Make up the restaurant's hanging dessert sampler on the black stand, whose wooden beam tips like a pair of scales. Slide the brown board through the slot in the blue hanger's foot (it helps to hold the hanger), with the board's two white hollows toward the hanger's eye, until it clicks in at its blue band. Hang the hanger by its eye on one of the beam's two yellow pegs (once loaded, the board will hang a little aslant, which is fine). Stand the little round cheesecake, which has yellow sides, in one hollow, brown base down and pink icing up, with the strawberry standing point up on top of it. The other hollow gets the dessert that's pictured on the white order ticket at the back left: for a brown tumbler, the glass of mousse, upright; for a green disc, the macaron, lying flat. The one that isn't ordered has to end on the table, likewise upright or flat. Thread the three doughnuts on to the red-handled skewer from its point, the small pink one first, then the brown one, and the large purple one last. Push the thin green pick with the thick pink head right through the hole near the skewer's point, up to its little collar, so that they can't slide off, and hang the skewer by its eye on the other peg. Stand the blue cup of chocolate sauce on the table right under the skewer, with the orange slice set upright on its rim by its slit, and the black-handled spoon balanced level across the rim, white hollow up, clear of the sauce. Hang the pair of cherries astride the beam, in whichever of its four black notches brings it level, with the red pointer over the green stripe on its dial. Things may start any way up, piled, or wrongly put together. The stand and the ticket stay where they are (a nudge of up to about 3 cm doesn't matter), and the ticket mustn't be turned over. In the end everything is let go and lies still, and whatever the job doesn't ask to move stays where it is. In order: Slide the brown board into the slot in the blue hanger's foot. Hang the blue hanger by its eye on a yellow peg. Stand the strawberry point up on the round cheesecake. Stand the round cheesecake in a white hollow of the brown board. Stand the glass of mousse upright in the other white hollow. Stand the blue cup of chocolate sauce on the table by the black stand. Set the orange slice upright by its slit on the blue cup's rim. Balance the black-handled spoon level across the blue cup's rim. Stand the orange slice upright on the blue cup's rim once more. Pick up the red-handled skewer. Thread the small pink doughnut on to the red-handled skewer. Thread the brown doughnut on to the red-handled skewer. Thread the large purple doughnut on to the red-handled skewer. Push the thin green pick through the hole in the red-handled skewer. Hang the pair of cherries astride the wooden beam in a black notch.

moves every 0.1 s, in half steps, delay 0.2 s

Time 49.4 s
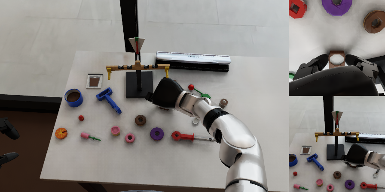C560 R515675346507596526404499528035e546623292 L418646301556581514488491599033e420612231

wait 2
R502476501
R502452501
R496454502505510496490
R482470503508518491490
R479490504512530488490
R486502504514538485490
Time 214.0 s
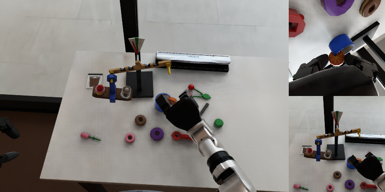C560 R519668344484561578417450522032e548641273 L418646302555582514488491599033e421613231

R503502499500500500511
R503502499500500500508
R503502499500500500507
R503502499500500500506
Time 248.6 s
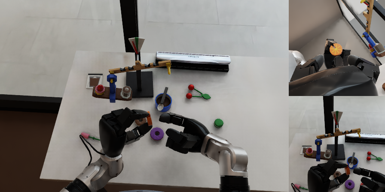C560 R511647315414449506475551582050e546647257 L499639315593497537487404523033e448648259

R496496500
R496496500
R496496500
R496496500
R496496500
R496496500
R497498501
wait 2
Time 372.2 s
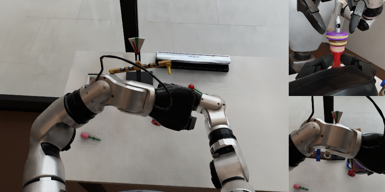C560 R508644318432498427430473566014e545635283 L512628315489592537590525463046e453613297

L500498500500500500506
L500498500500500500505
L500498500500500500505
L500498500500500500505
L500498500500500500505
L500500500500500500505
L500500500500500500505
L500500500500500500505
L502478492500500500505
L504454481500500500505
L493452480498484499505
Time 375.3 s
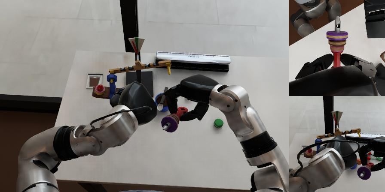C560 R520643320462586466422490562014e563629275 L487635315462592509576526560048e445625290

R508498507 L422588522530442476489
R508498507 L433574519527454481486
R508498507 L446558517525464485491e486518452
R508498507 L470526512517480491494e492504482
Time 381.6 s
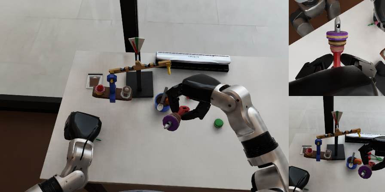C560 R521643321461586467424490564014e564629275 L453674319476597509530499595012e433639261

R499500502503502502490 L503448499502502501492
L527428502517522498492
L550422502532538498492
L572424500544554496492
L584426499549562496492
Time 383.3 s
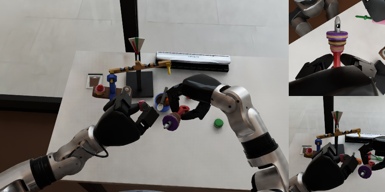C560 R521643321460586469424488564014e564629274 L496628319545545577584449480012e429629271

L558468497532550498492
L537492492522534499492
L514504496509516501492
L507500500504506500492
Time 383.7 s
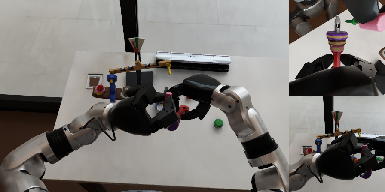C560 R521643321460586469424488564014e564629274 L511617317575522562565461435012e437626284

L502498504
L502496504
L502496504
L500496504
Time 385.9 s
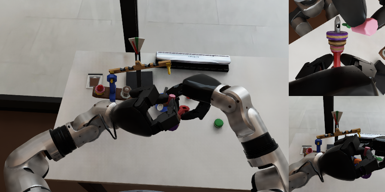C560 R521643321460586469424488564014e564629274 L512618317578521559562463431012e439627285

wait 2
L499502497499500497492
L500510496498498496492
L500510496
L500512493
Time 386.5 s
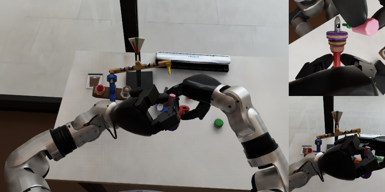C560 R521643321460586469424488564014e564629274 L513618317578520559562463431012e439627285

L499516490
L500514488
L500514488
L498516487
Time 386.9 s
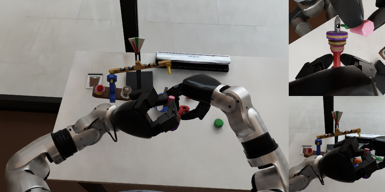C560 R521643321460586469424488564014e564629274 L512620317578520560562461432012e439628284

L499516490
L500514488
L499518486
L501518487
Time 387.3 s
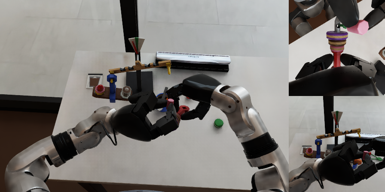C560 R521643321460586469424488564014e564629274 L512621316577519560562460432012e439629283

L500518484
L500516484
L499516486
L502510489
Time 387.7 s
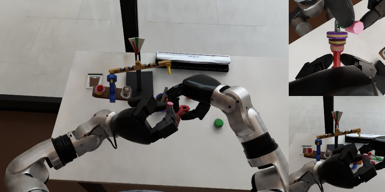C560 R521643321460586469424488564014e564629274 L512623315577519561563460433012e438630282

L502506489
L502506492
L502506492
L502506492
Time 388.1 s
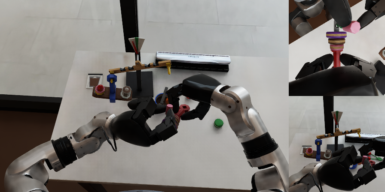C560 R521643321460586469424488564014e564629274 L511624314577519561563461433012e438631282

L502506492
L502506492
L501504494
L501502494e498492503
L500500496
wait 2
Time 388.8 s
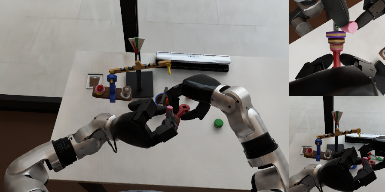C560 R521643321460586469424488564013e564629274 L512625313577520560563462432012e438631282

hold
hold
R501498498498504499491
R502498497497506498491
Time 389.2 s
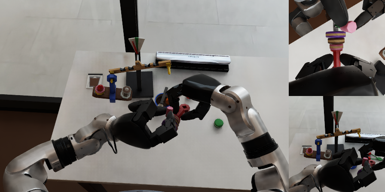C560 R521643321460586469424488564013e564629274 L512625313577520560562461432012e438630282

R503498495497506498491
R503500495497506498491
R503500495497508498491
R503498495497508498491
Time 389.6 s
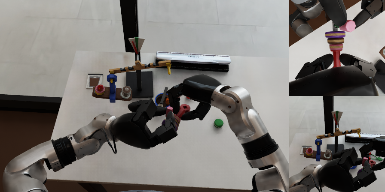C560 R521643321460586468426490567013e564629274 L512625313578520560562461432012e438630282

R503498495497508498491
R501498494497506498491
R501500494497506498491
R501500494497506498491
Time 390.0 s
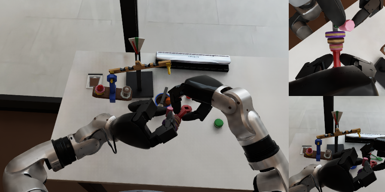C560 R522642320459586469430492571013e564629273 L512625313578520560562461432012e438630282

R500500496
R500500496
R498500496
R498500496
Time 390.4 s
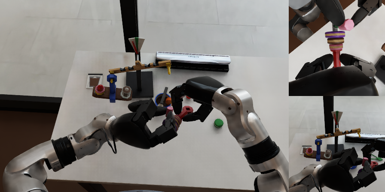C560 R522642320459585469432494573013e565629273 L512625313578520559562461432012e438630282

R498500496
R498500496
R498502496
R498502496
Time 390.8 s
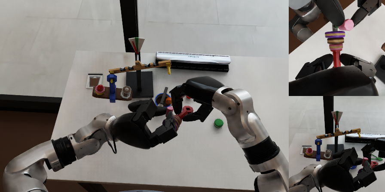C560 R522642320458585469433494574013e565629273 L512625313578520559562461432012e438630282

R498500496
R498500496
R498502496
R498502496
R498500496
R498500496
R498500496
R498502496
R498502496
R498502496
R498502496
R498502496
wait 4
R500500500496500502491
R500500500492500505491
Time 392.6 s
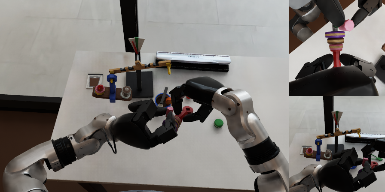C560 R522642319459586469432494573013e565630273 L512625313578520559562461431012e438630282

R502498501490502506491
R501496503489502507491
R502494504490504508491
R501494505490504508491
R501494505490504508491
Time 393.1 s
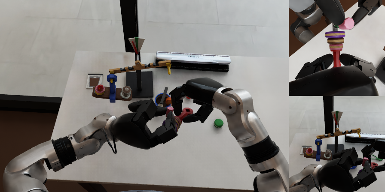C560 R522643319457583464432497574013e564630273 L512625313578519559562461431012e438630282

R501494505490504508491
R501494505494504506491
R501494505
R502496504
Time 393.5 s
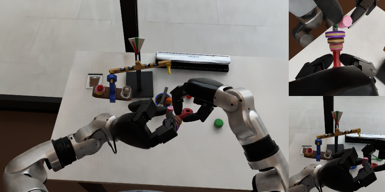C560 R522643319453579461433498575013e564630273 L512625313578519559562461432012e438630282

R502496504
R502496504
R501496503
R501496503
R501496503
R501496503
R501496503
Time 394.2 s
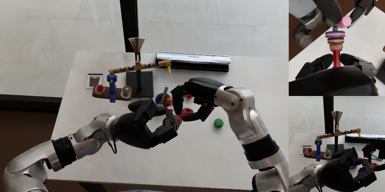C560 R522642319452578460434498575013e564630274 L512625313578520560562461432012e438630282

hold
hold
hold
hold
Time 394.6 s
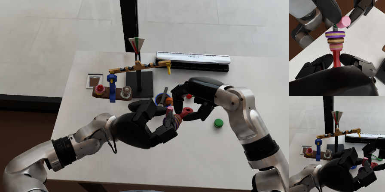C560 R522642320452578461434498575013e564630274 L512625313578520560562461432012e438630282

hold
R502500501499502502491
R502500501498502503491
R502502501497504505491
R502504501496504507491
R502504501497502505491
R503504499
R503504499
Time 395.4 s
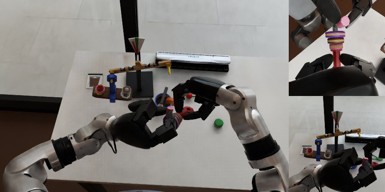C560 R522642320449576460435497576013e564630274 L512625313578520560562461432012e438630282

hold
R501504498
R501504498
R501504498
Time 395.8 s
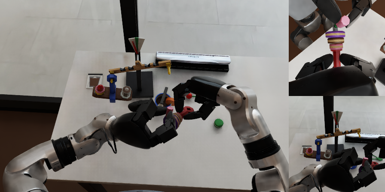C560 R523642320448576460436496576013e564630274 L512625313578520560562461432012e438630282

R501504498
R501504498
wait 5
L500500500500500500521
L500500500500500500521
L500500500500500500516
L500500500500500500511
L500500500500500500509
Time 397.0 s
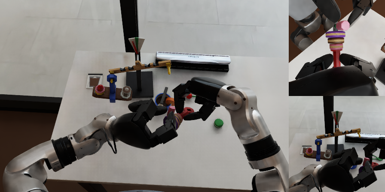C560 R523642320448575460436497577013e564630273 L512625313578520559562461432018e438630282

L500500500500500500507
L500500500500500500506
L500500500500500500505
L500500500500500500505
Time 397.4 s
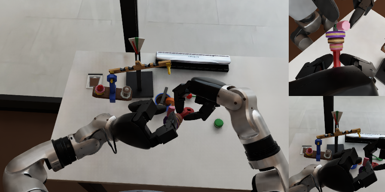C560 R523642320448575460436497577013e564630273 L512625313578520559562461432023e437630282

L500500500500500500505
L500500500500500500505
L500500500500500500505
L500500500500500500505
L489496491500500500505
L478494482500500500505
L470490473501500498505
L472488472499500497505
L476488477499500497505
L482488480499502497505
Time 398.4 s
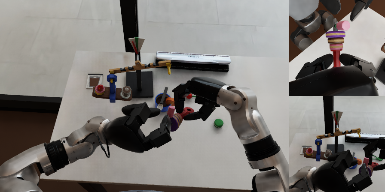C560 R523642320448575460436497577013e564630273 L507625310577521560563462432023e434628279

L484490484
L486492485
L488494486
L488494486
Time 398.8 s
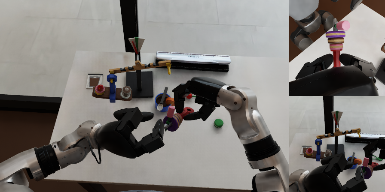C560 R523642320448575460436497577013e564630273 L504624307578520560563462432023e431627277

L487494487
L488494488
L493496491
L498498496
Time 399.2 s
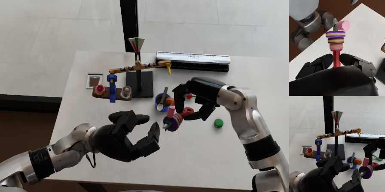C560 R523642320448575460436497577013e564630273 L502623305578520560562462432024e428626274

hold
hold
hold
R498498503514506492491 L478506498483482493500
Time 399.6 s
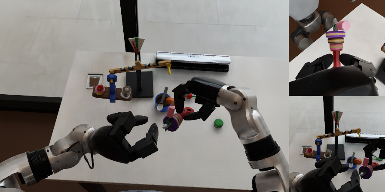C560 R523642320448575460436497577013e564630273 L501622305578520559562462431024e427625273

R496498507527512486491 L453514498469464489500
R495498509535516479491 L435514496461448484500
R497500510537518477491 L430510496458444480500
R497500510539518477491 L429508495457442479500
R498500511539520477491 L426508496457444479500
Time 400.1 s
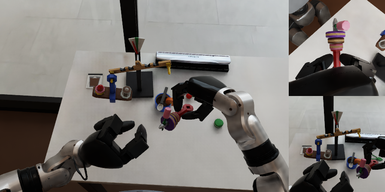C560 R522641321452584475440489579013e564631272 L492626304564529571573447456024e424625264

R498500511539518477491 L426510496455446478500
R498498511539516477491 L423512497453446477500
R497500510541514478491 L421514496450448475500
R497500510541512478491 L421516496446450473500
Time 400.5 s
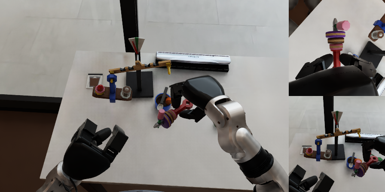C560 R521640323463593501445478581013e564632270 L479629304541545580574432500024e420622253

R497500510541510478491 L420518495446454470500
R497500510541506478491 L419520496442458468500
R497500510543504479491 L417522495441460466500
R496500507543500479491 L421508500449464465500
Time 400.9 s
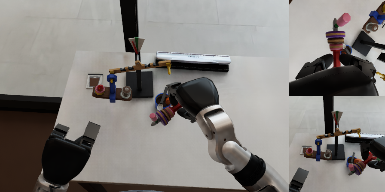C560 R520639325474594523446467577013e564633269 L466633304527562573560429538024e418617248

R496498507542498476491 L425490509458472466500
R495498509542496476491 L424500504452476463500
R495500509540494475491 L412512499447476460500
R494504506540492475491 L401520500446472457500
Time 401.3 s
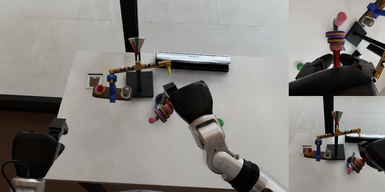C560 R519639326486588546441455568013e563634267 L449638302524581553530442576024e421613230

R494502506539488474492 L395522501447474455500
R496502507539486474492 L392524499447476452500
R496502507539484474492 L403522496454480459500
R494504506536484475492 L419518496462482466500
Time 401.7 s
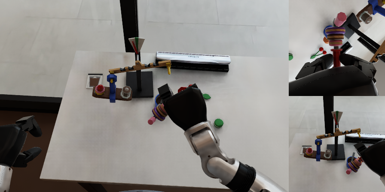C560 R518637329495573568430449550013e563635266 L431643302542587527501470595024e421609228

R494504506536482475492 L450510494476488481500
R494504506534480474492 L475506495489494491500
R496502507534476474492 L492504493
R496502507531474474492 L495502497
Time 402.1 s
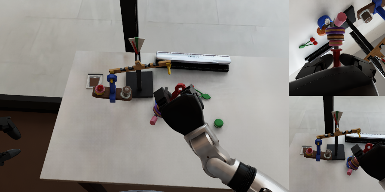C560 R517637330496557582419450531013e565634266 L419646302555582515488490599024e420608232

R496502507530474476492 L495502497
R494502506529472475492 L495502497
R496502507527472474492 L495502497
R496504507527470474492 L495502497
